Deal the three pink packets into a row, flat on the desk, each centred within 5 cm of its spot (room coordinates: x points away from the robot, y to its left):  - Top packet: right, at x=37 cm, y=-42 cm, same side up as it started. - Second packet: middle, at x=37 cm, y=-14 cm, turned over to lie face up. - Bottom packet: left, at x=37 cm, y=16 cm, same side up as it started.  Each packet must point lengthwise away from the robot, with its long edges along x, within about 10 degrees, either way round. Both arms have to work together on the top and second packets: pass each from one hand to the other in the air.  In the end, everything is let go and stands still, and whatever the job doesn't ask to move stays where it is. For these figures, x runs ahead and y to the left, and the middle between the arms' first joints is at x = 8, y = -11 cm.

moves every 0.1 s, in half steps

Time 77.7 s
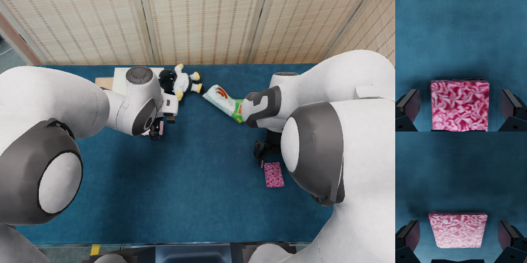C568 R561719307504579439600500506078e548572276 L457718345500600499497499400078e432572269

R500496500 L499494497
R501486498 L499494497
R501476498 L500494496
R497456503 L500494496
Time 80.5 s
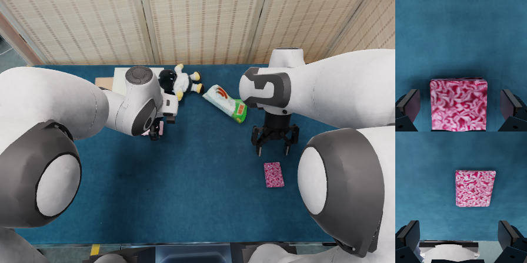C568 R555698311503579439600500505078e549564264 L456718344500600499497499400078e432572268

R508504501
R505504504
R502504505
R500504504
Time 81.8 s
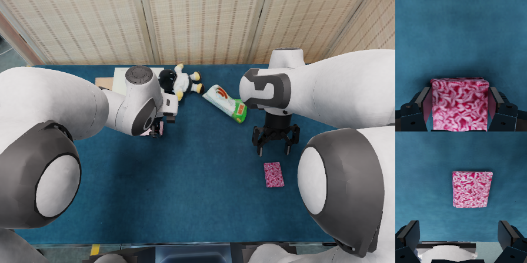C568 R556698312504579439600500506078e549564264 L457717344500600500498500400053e432571268

L500502500500500500492
L500502500500500500492
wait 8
R493500501498504504500 L500496500
R486498503497508507500 L500488500
R467492506492518514500 L501466498502500496490
R451488510489530521500 L502444496501502492490
R436484513484538528500 L502418490505504478490
R430482517483540532500 L502400484507506468490
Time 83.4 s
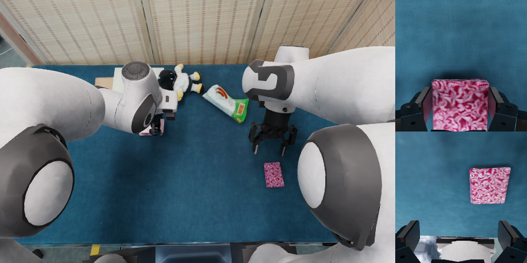C568 R551697312493577437600505495078e549565265 L458713345503600500498500400053e431570266

R428482518482540534500 L501400472509508458490
R425482519484540534500 L500408463510508454490
R423480520483540536500 L507426457513510453490
R421478519483540536500 L516442457513510453490
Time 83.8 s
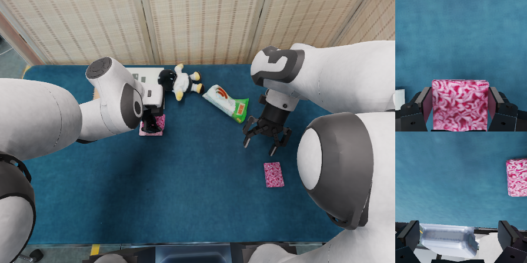C568 R541694314467568435594519472078e551567270 L461699342531595504497506400053e426563255

R420476521483542536500 L522452457513510453490
R422476522485542537500 L525454461513510451490
R422476522486542535500 L525454465515510452490
R422474522484542534500 L524452467516510450490
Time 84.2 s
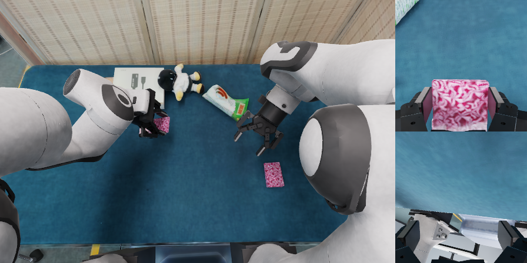C568 R531692316444557440583530452078e552569273 L466693336555583506495511401053e425561249

R421472524484542534500 L524452469516508450490
R422470522484542534500 L524452469516508450490
R422470522484542534500 L523452471516506450490
R421470517484544534500 L523452471518506451490
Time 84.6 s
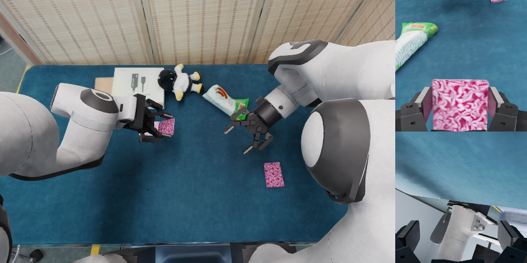C568 R521689319426543449566536435078e554571275 L472687332576565507494517402053e424560247

R422470516484544534500 L523452471518504451490
R425470514484544534500 L520452472519502449490
R427468515484544534500 L521454474519502449490
R426466517484544534500 L521456476517502449490
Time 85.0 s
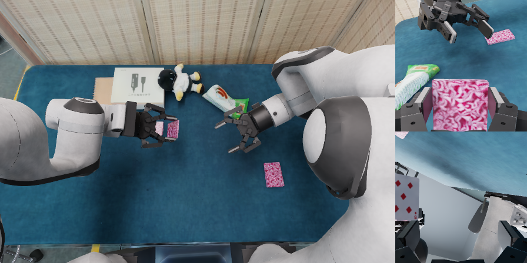C568 R511687321412528462546539420078e555572276 L477679326590543506495524403053e422560247

R430466517484544534500 L522460479517500449490
R437468517485540531500 L519466484515500452490
R449470514487534525500 L515478491514498460490
R458472513491530522500 L512484498513496464490
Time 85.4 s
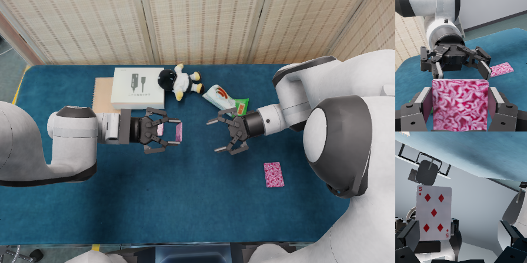C568 R503685322404516475529537412078e555572277 L480674322597525504497528404053e418561249

R463472515493526521500 L510486502511494468490
R468474515494524519500 L507486503511494472490
R472476515495522517500 L504488506510494476490
R475478513498520516500 L503488508511494479490
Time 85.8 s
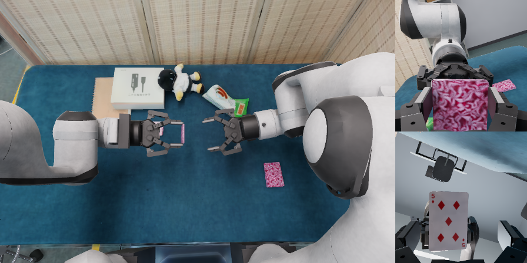C568 R498683323402508484518535408078e555572277 L482672319599511503500530405053e415563253

R477478514498520516500 L503488510510494480490
R477478514498520516500 L503488510509494478490
R480480511498518514500 L501490513508492482490
R487482510499514513500 L498496516508492486490
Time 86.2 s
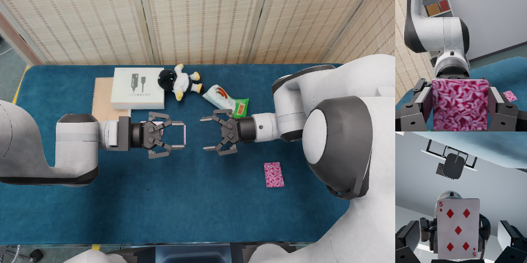C568 R496682323401504490511533406078e555572277 L484670318600504502501531405053e413564255

R492484510502512512500 L494498519508490490490
R495484511503510510500 L493498521508490492490
R495484513503510510500 L493498521507490494490
R493486512503508508500 L493498521507492494490
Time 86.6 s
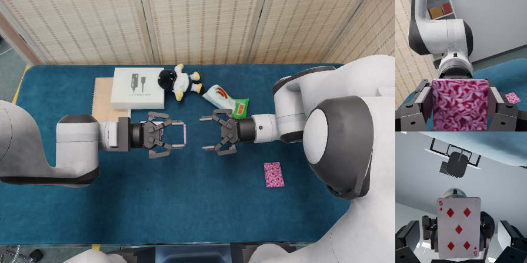C568 R495681324400502492509532406078e555572277 L484670319600502504503532405053e412565256

R494488508503506508500 L494500515506494496490
R497494503503504503500 L495502511504496495490
L500502506
hold
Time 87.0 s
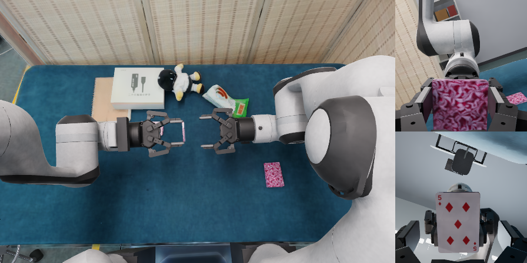C568 R495680325400500494506534406078e556572277 L483670320600500506506534406053e411566257

hold
hold
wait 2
R489500500
R480500501
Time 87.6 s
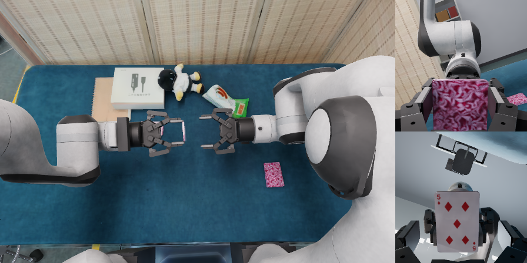C568 R494680325400500494505534406078e556572277 L483670321600499506506534406053e411566257

R465502501
R459504500
R458508498
R467510497
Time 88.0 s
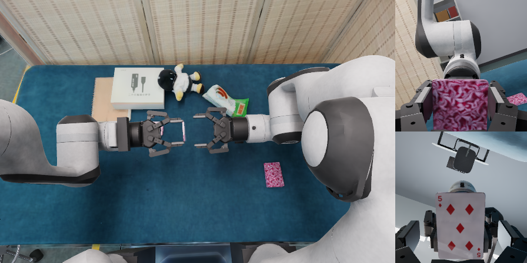C568 R490679325400499495505534406078e555572277 L483670321600499506506534406053e411566257

R473510498
R477510497
R479510498
R477510497
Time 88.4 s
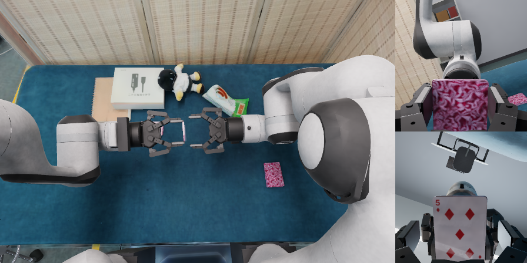C568 R486679325400499494505534406078e553572277 L483670321600499506506534406053e411566257

R479510498
R479508498
R482508497
R486508498
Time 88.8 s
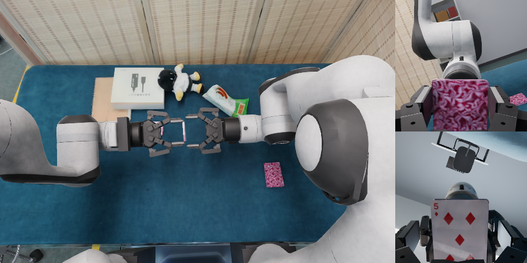C568 R484679325400499494505534406078e552572277 L483670321600499506506535406053e411566257

R490508498
R494508498
R494508498
R496508498
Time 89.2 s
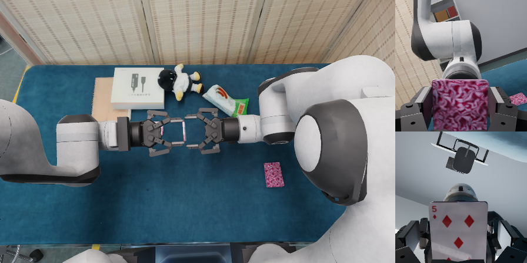C568 R483680325400499494505534406078e552572277 L483669321600499506506535406053e411566257

R496506498
R496504498
hold
hold
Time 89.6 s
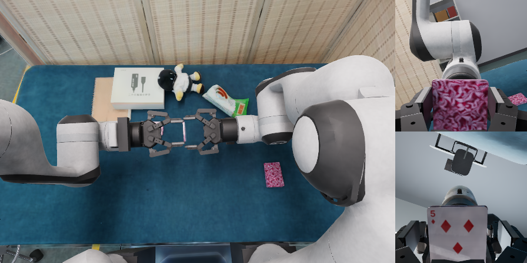C568 R482681324400500494506534406078e551572277 L483670320600499506506535406053e411566257

R504500502
R504498502
hold
hold
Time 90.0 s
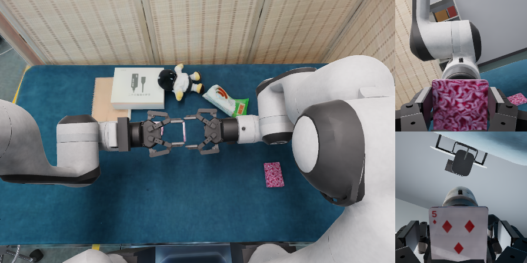C568 R483681325400501494506534406078e551572277 L483670320600499506506534406053e411566257

hold
hold
R500498500499500502467
R500498500499500502467
R502498501499500502469
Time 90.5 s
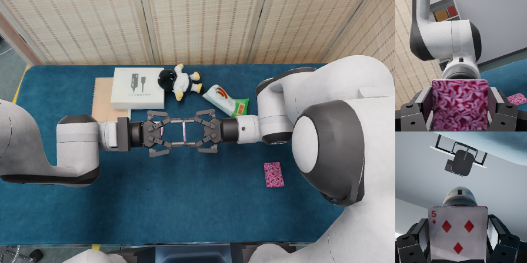C568 R483681324400501494506534406060e551572277 L483670320600500506506534406053e411566257

R500498500499500502485
R500498500499500502491
R500498500499500502491
R500498500499500502491
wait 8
L497502501500500500525
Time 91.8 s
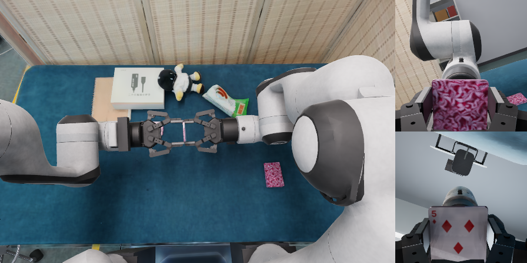C568 R483681324400500494506534406054e551572277 L483670320600500506505534406053e411566257

L497502501500500500525
L497500501500500500525
R504504502 L500500500500500500514
R503508503
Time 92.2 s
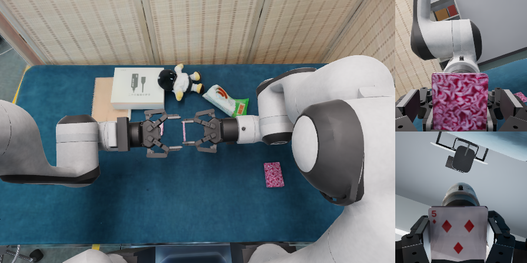C568 R482680324400498494505534406054e551572277 L483670320600500506506534406078e411566257

R503508503
R502508501
R502508501
R500506500
hold
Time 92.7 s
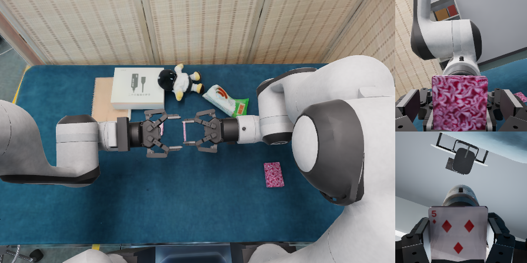C568 R483680324400500494505534406054e551572277 L483670320600500506506534406078e411566257

hold
hold
R507500499 L490498498
R515500500 L479500498
R528504496505496493490 L460502498498500504500
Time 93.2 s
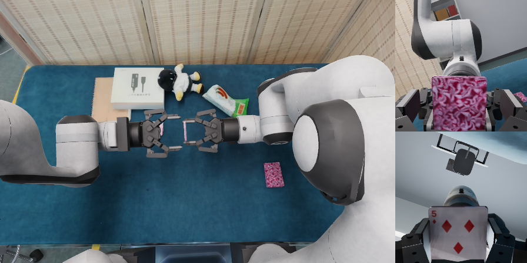C568 R484681325400500495505534406054e552572277 L482670320600500506506534406078e411566257

R537508494508492490490 L440504499499500508500
R534514481517482479490 L435510506496498520500
R525516476525474471490 L441514512493498532500
R515514474530470465490 L453522520491496542500
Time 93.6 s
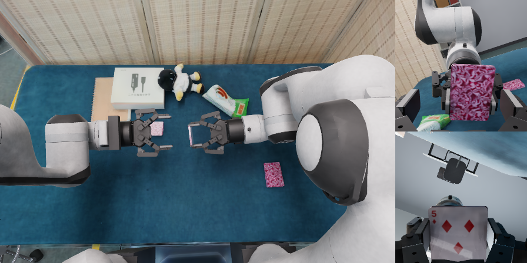C568 R488685323401509490513538408054e552571276 L475673322599509509506532406078e412564254

R507510473533466462490 L466524520490498550500
R501510470536466461490 L473526519491498555500
R498510469536464459490 L480528518490498556500
R500514468536464459490 L480530518490498556500
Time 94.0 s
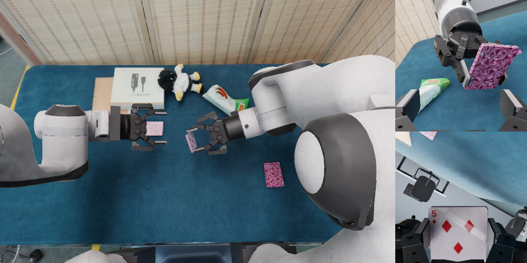C568 R488689320407531479534547418054e549567270 L471677327593535511501528404078e419560247

R502514464535464458490 L480530518488498556500
R505516461535466458490 L477532519489496554500
R506516459534466460490 L476532522489496554500
R509516458534466460490 L474532526489496554500
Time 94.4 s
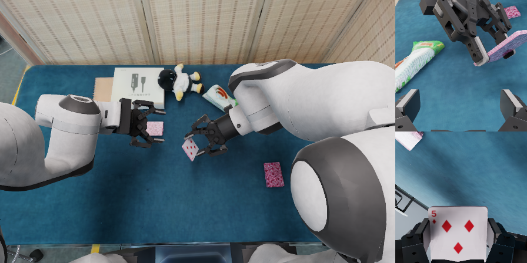C568 R488693317420552472555549433054e546564264 L467683330579560511497522402078e425558242

R508514460534466460490 L474532531489496552500
R510514461534466460490 L476532533491496553500
R509512463534466460490 L477534536492496551500
R509512463534468460490 L476536538490496550500
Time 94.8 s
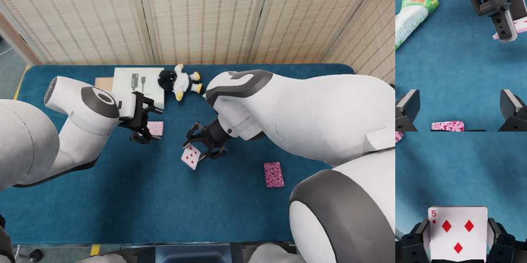C568 R489698313436571471574546451054e543561257 L463687333559581509494515401078e428558242

R510512465532468459490 L477538540490494550500
R510512465533470457490 L480542544489494547500
R509510467532470459490 L483546547490494546500
R508510469532470459490 L483550547490494546500
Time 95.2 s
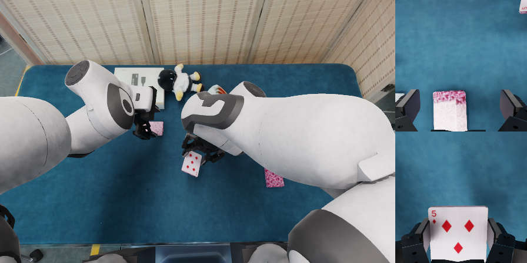C568 R490702309457587475589536470054e541559251 L459691337533594506494508401078e429559244

R508510469534470460490 L479554550490494546500
R508510471534470460490 L481558546489494543500
R508510471534470460490 L484562543490494541500
R508510471533470462490 L490560535491496533500
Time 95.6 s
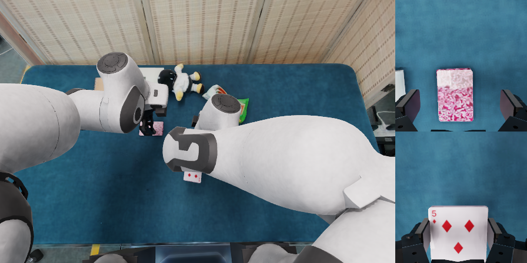C568 R490706305480597484598519489054e538558247 L457697341509600503497504400078e428562251

R507510473532470464490 L491554527492496525500
R505516476530474469490 L492540520492498514500
R504522480526480474490 L491528516494500508500
R501516487517486485490 L488518514495500507500
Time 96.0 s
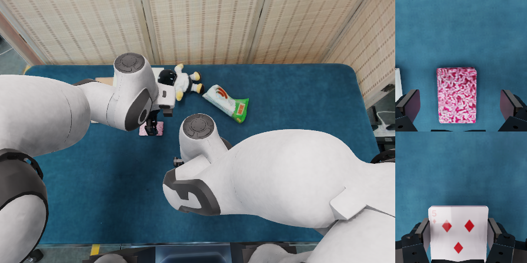C568 R492709301497600496600503503054e537558246 L457702343502600501498501400078e429564257

R499522493509492493490 L488512513496500505500
R497526501505496498490 L491512511
R496530505 L494512510
R498530506 L494512510
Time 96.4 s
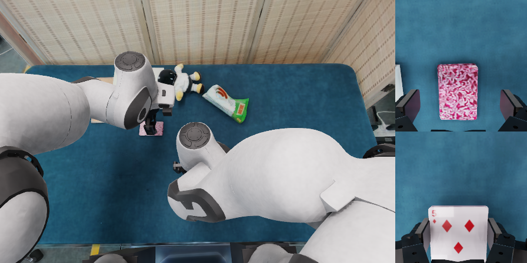C568 R492712300499600499600501505054e536559248 L456702344501600500498500400078e429565258

R498530504503498497490 L499512508
R498522506 L500508504
R493520506 L501504503
R491518505
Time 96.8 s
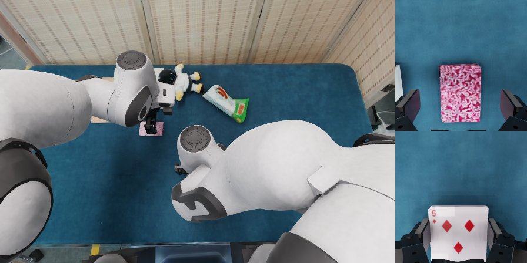C568 R493715300500600499600500505054e535560252 L456704345501600499498499400078e429566260

R491518507 L499496497
R491514507 L499494497
R492510510 L499496497
R492506510 L499496497
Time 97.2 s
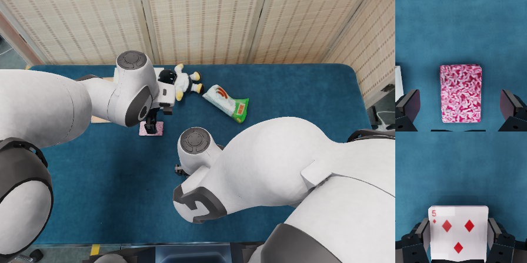C568 R493717299500600499600500505054e534561253 L456704345501600499498499400078e429566260

R489504511 L499496497
R489502511 L499496497
R489502511 L499496497
R490504509 L499496497
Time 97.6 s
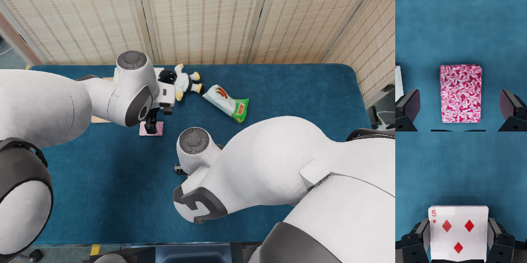C568 R492717300500600500600500505054e534561253 L456704345501600499498499400078e429566260

R493504506 L499496497
R497504503 L499496497
L497496497
L497498497
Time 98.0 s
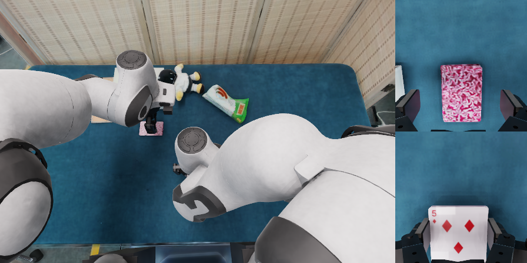C568 R491718301500600500600500506054e533562255 L456703345500600500498500400078e429566260

L498498495
L498500495
L498500495
hold
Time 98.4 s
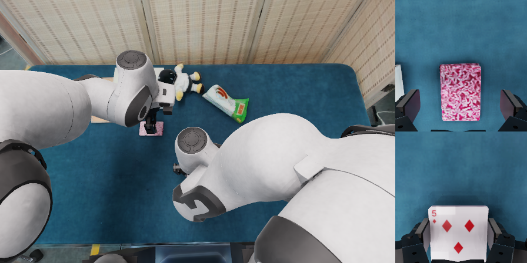C568 R491718301500600500600500506054e533562255 L456703344500600499498499400078e429565259

hold
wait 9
R503500499 L504516502
R503502499 L504528502500498500500
R503504499 L506556502
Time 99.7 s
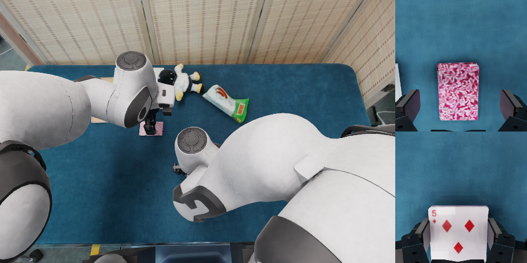C568 R491718301500600500600500506054e533562255 L455704344500600499499499400078e429566260

R503508499 L507580503
R503510499 L510592506
R503514499 L512596507
R502516496 L511576511
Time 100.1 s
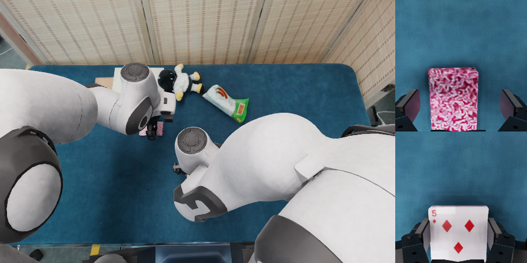C568 R491718301500600501600500506054e533562255 L455714342500600499499499400078e429569265

R502518496 L510556513
R500518494 L509532519
R500518494 L509518521
R500516496497500501524 L509512521
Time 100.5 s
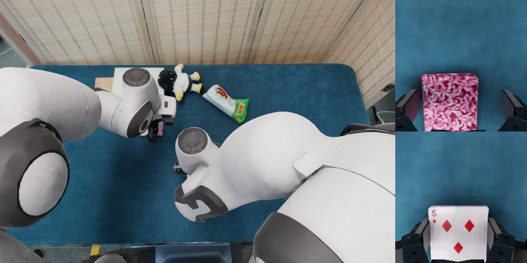C568 R491718301500600501600500506054e533562255 L455718342500600499499499400078e429571268

R500514496497500501524 L508512518
R500514496497500501524 L508514516
R500512496498500499513 L508514516
R501510498 L507514514
